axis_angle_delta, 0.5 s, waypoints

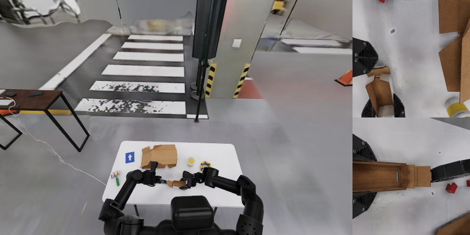R 413 8 16, 3 61 -79, 100 -5 0, 50. L 419 139 38, 18 -50 -84, -16 -86 48, 0. Camera -52 58 1299, 70 1 -71, 3 -100 2

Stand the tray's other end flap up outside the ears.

right position: 0.0 0.0 0.0; rotation: 0.51 -0.14 -0.85 0.1; gripper: 4.2
left position: -0.3 -3.5 0.9; rotation: -0.99 0.01 -0.16 3.4; gripper: 3.0
